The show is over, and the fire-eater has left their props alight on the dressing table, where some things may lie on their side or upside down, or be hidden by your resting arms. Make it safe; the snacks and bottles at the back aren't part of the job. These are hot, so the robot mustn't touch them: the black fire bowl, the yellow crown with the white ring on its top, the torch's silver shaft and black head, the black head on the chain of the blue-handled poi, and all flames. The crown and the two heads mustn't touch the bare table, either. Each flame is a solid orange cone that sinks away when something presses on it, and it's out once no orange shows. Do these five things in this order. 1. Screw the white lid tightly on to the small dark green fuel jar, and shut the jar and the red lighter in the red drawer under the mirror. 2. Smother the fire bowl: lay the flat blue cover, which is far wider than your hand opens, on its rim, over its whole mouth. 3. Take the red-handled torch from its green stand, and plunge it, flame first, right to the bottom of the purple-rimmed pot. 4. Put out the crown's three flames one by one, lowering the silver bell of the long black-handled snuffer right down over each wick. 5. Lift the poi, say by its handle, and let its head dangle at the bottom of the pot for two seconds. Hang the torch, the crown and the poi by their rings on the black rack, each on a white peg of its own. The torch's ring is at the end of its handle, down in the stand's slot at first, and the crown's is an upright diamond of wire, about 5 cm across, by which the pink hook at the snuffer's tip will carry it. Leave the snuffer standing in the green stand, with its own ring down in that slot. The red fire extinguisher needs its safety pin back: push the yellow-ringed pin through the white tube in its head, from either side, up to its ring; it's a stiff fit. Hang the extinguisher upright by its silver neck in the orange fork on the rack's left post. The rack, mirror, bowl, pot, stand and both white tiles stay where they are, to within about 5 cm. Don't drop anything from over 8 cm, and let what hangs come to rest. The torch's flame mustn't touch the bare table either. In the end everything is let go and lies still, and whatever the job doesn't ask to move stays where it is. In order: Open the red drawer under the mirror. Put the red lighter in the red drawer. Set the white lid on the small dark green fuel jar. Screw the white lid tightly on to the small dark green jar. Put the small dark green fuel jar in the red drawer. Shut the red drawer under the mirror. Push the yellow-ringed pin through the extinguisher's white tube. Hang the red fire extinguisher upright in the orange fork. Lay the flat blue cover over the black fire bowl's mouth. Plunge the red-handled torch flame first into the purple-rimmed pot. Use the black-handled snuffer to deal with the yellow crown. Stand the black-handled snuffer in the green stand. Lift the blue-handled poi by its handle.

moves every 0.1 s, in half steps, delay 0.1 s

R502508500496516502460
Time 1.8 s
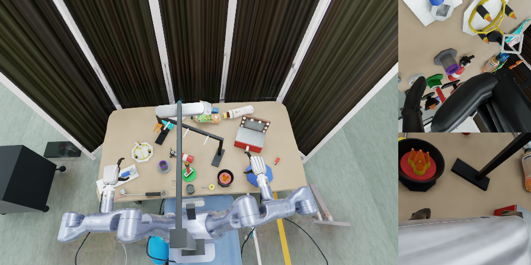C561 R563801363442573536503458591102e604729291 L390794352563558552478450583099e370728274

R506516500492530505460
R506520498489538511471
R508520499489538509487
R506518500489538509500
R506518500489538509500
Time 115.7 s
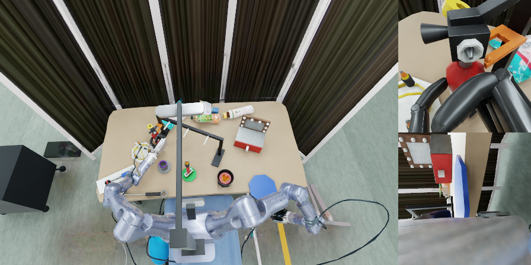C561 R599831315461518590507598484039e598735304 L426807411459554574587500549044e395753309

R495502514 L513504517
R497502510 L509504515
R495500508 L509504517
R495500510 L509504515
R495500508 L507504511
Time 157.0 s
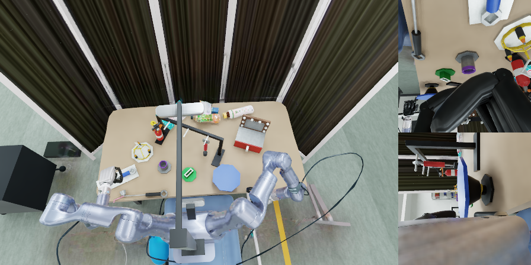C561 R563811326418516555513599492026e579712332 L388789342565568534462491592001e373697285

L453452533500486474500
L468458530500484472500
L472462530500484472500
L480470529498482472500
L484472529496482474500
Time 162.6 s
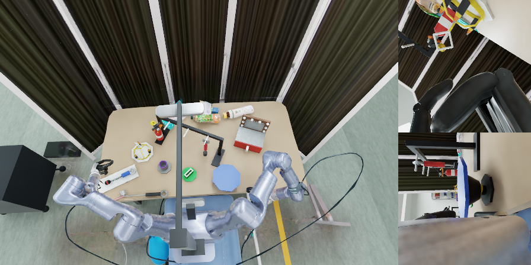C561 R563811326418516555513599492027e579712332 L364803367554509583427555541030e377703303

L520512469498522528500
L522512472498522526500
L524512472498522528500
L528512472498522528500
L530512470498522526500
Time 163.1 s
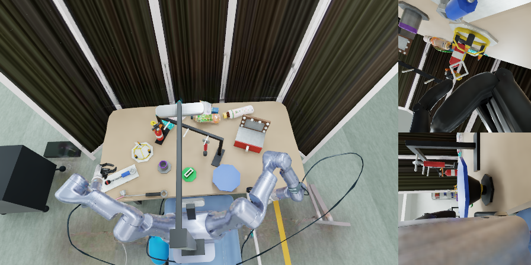C561 R563811326418516555513599492027e579712332 L370806359566529569426535557030e378705305

L531512468498522528500
L532512470498522528500
L532512470496522528500
L534512471496522528500
L536512471498522526500
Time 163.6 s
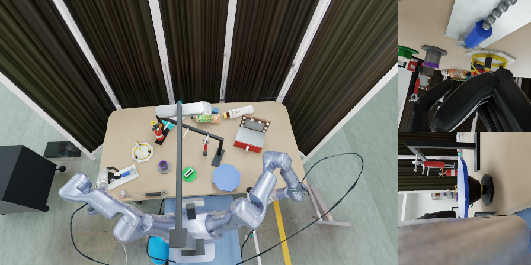C561 R563811326418516555513599492027e579712332 L378810351569550553433518572030e379709307

L540512469496522526500
L541512467496522526500
L544514469496524526500
L548514470496524526500
L553514468496524524500
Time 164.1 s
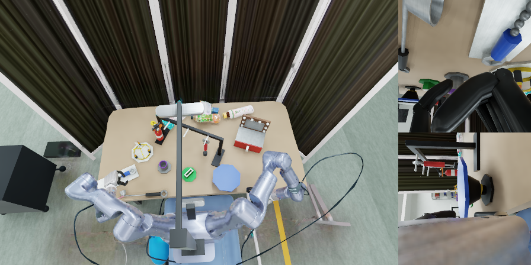C561 R563811326418516555513599492027e579712332 L388813343563569535447505585030e381717310

L555512468494526524500
L557514468494526524500
L558514470496524524500
L561514469494524524500
L559514468494524524500
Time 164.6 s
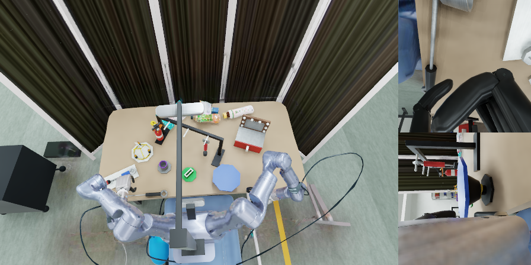C561 R563811326418516555513599492027e579712332 L401817334550585517469499595030e385730313

L538508481497514514500
L531506482497512510500e503528488
L529506482497514514500e499528484
L533508483497512510500
L525506488497508508500
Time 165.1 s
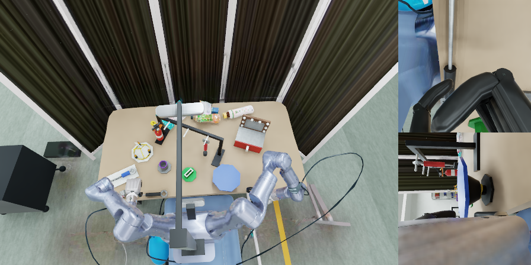C561 R563811326418516555513599492027e579712332 L410819329537592507485498599030e388740312

L521504490498506506500
L517502491500506506500e486512475
L517502493500506506500e478510468
L513502493500504504500
L512502495500506504500
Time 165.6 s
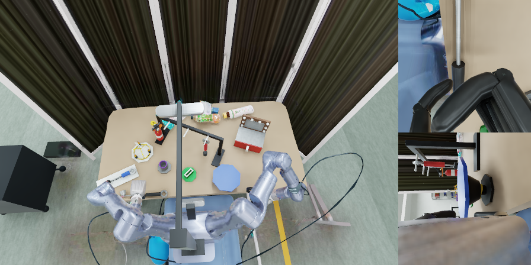C561 R563811326418516555513599492027e579712332 L415821326531595504491499600030e388745308

L515504493498506504500e490510479
L510502495e482506471
L504500498
hold
hold
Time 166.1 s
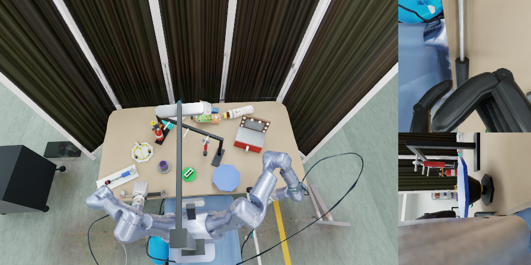C561 R563811326418516555513599492027e579712332 L417821325529596502495500600030e387747305

hold
L500514500
L500528500500500502500
L500530498
L502524498e490508475
L500516498e484502473
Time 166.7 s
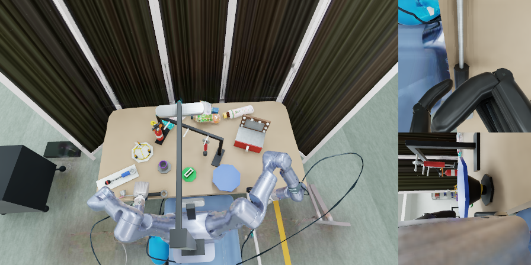C561 R563811326418516555513599492027e579712332 L417826325528596502495500600031e387749304

L500512500
L498512502
L500514500
L502516498
L502516500
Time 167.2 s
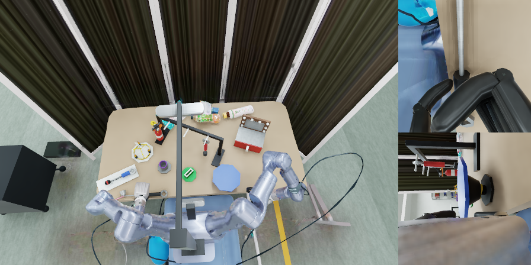C561 R563811326418516555513599492027e579712332 L417829325528596502495500600031e386750300

L500510500e495502488
Le493498489
hold
hold
hold
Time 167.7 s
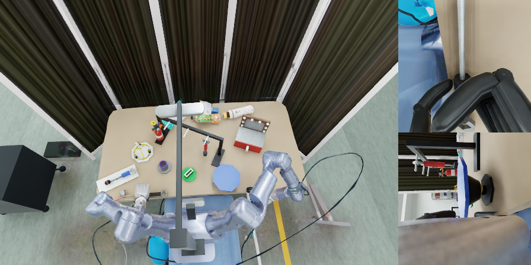C561 R563811326418516555513599492027e579712332 L417831325528596502495500600031e386751299

L500500500500500500466
L500500500500500500466
L500500500500500500486
L500500500500500500486
L500500500500500500486
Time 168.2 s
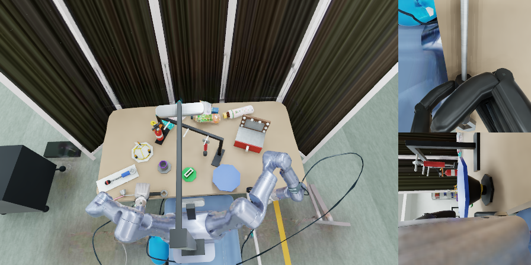C561 R563811326418516555513599492027e579712332 L417831325528596502495500600019e385749299

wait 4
L490462501500500496490
L482424501503500490490
L454414504508498479490
L434426503508498469490
L416434500506498470490
L418438498506500470490
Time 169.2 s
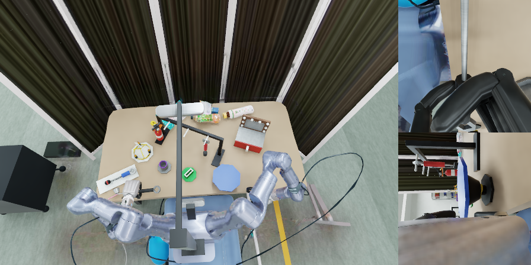C561 R563811326418516555513599492027e579712332 L409814326549587507492496600020e376729298

L418440498508500473490
L420440498508500473490
L422440500508500471490
L420440500510500471490
L424440502510500471490e493482465
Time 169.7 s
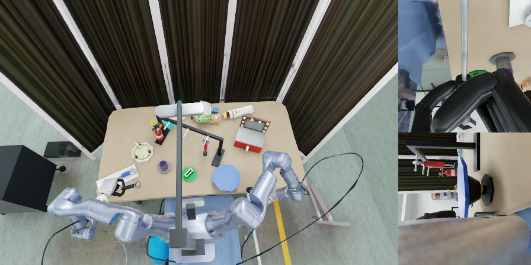C561 R563811326418516555513599492027e579712332 L390797326574565515487493599020e372709292

L427440506508498471490
L440444519506494470490
L450448528506492470490
L463454541504488470490
L472460548502486470490
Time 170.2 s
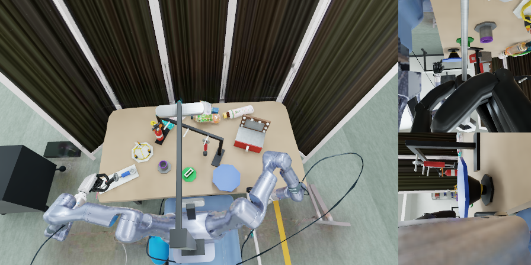C561 R563811326418516555513599492027e579712332 L374783331589538524477493597020e371707287

L486464557500486470490
L489466563498484472490
L495478542499490484490
L495478542497488484490
L496472556496484474490
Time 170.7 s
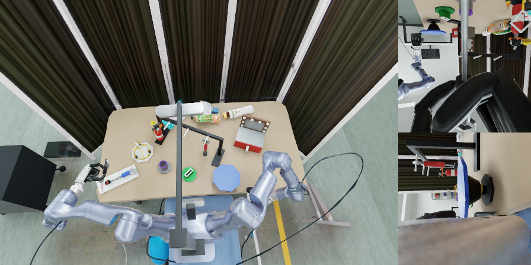C561 R563811326418516555513599492027e579712332 L371775343592516535464501593020e372705290

L497478544499490484490
L497480542497488482490
L496472556496482474490
L499476542499490484490
L499478542497490482490
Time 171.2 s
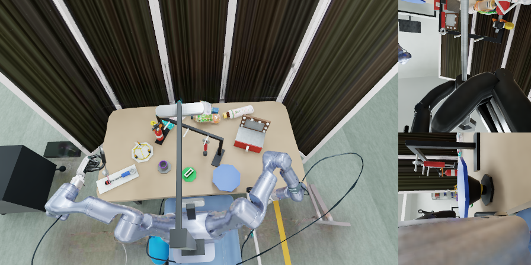C561 R563811326418516555513599492027e579712332 L370769355589499546454512588020e374700295

L494474556496484474490
L497476544499490484490
L499478542497488484490
L496472556496482474490
L499476542499490482490
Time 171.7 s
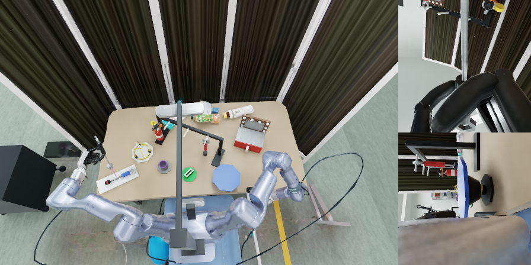C561 R563811326418516555513599492027e579712332 L369763367581484557448526581020e377696298

L499478542499490484490
L494472556496484474490
L499476544499490482490
L499482540497488484490
L494478552494482473490
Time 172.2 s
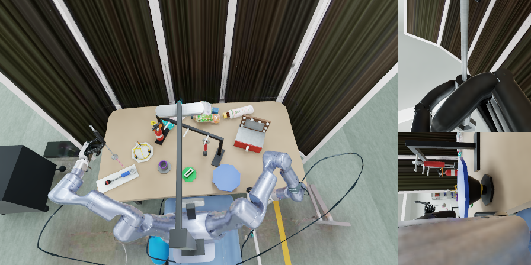C561 R563811326418516555513599492027e579712332 L368758378569471566445538574020e380692302

L496482556496482470490
L494496548494480471490
L493518536490480471490
L496528528490482469490
L493546515490480471490
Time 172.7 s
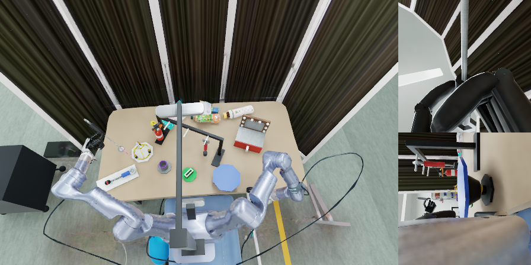C561 R563811326418516555513599492027e579712332 L366757389546460579446557561020e384690306

L493556508490480473490
L494566500488480471490
L492572495488480471490
L494548496493488481490
L496546496493488483490e490524499
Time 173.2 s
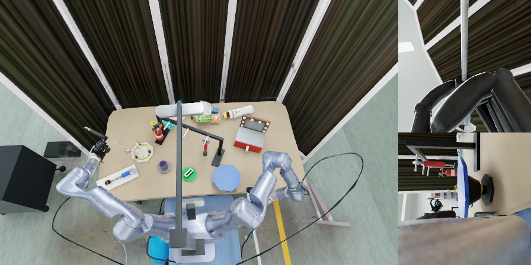C561 R563811326418516555513599492027e579712332 L363772390521459589453575546020e383696309

L492554497492484477490
L496548496491488481490
L496540496493492487490
L494536500495490486490
L496540496493490485490
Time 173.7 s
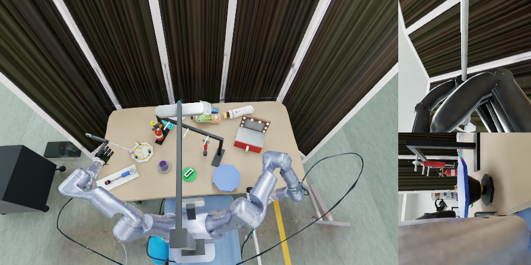C561 R563811326418516555513599492027e579712332 L361783389504463593461585536020e382702309

L500532498495492488490
L500518500496496494490
L500514500498498494490
L498514500498496494490
L500518498496496494490
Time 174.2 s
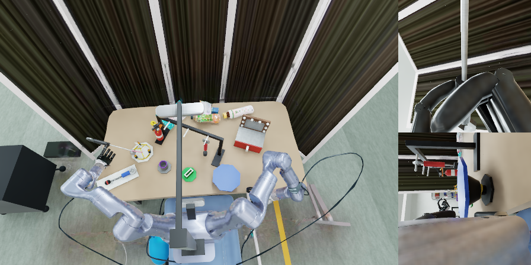C561 R563811326418516555513599492027e579712332 L360789389496466594466589530020e381705310

L500516500496496494490
L502514500498498496490
L500514500498498494490
L500512500498496494490
L502506500
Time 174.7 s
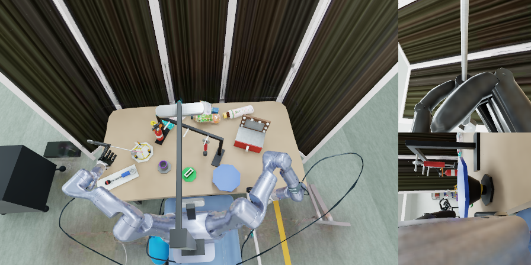C561 R563811326418516555513599492027e579712332 L360793388491469595470591527020e381707311

hold
hold
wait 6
L500524500496502502490
L500542500492502503490
L500540498492500503490
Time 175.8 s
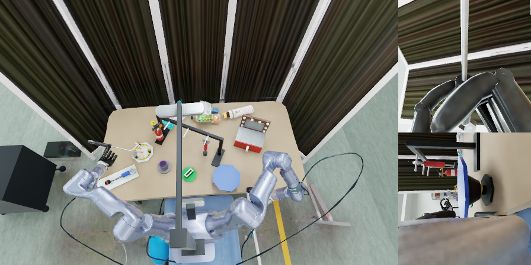C561 R563811326418516555513599492027e579712332 L360796389491471595470592526020e382709311

L498530498
L498526502
L496524500
L498518498
L498514498
